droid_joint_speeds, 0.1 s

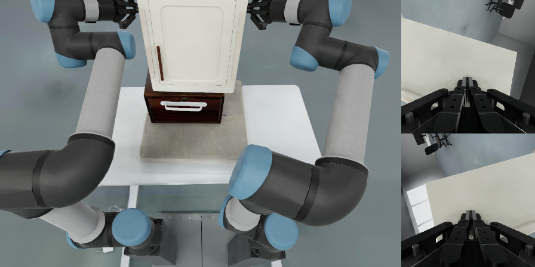R joints -202 -93 87 -126 -29 68, 615 -116 609, 62 69 -37, -51 0 -86, 1. L joints -177 -87 85 -146 -136 -88, 616 240 601, 63 -68 -37, 51 1 86, 1. Camera -146 23 1050, 53 1 -85, 2 -100 1

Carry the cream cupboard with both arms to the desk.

[-0.26, -0.04, -0.03, 0.48, 0.16, -0.45, 0.99, -0.26, -0.07, 0.11, -0.18, 0.21, -0.16, 1.00]
